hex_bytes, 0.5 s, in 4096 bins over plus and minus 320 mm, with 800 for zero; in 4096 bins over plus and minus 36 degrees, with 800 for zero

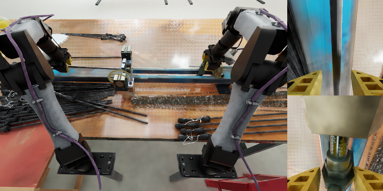R 311 418 508, -18 97 16, 1 17 -99, 38. L -413 439 530, -1 97 25, 5 -25 97, 36. Camera 551, -1 80 61, 100 1 0

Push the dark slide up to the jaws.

4AE7D189F7FA7FC7FFFFF80380A8018008008009CF
